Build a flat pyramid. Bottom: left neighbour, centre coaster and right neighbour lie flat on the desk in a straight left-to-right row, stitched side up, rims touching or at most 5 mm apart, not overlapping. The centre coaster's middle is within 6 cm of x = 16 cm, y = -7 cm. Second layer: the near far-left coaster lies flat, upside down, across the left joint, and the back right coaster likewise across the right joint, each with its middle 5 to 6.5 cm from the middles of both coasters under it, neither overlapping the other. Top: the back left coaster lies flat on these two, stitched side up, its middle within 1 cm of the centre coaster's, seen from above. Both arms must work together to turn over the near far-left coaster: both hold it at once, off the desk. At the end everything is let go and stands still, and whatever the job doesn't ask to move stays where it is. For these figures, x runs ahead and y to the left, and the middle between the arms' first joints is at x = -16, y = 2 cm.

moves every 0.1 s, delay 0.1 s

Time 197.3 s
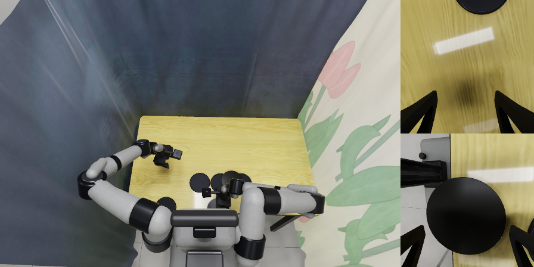C559 R514802325470593479507524597088e596718305 L452784376529595491475498403060e406685314

R509500492491529513492
R509502488490529513500
R508502489490529513493e506471482
R510503492490529513500e502472486
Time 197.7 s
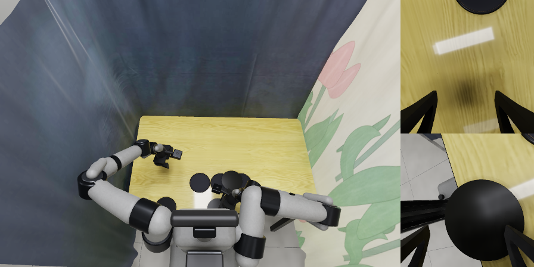C559 R515801321443581485536542583078e601710294 L452784376529595491475498403060e406685314

R514504496491528511493
R512502501494528511495
R509504493491529512492
R510506488489529513495
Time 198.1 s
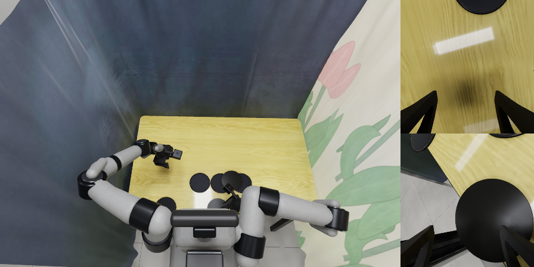C559 R517800319425566503555560559068e602702289 L452784376529595491475498403060e406685314

R511505491490528513492
R509504490490528514495
R508504490490528514492
R508504490491528514495
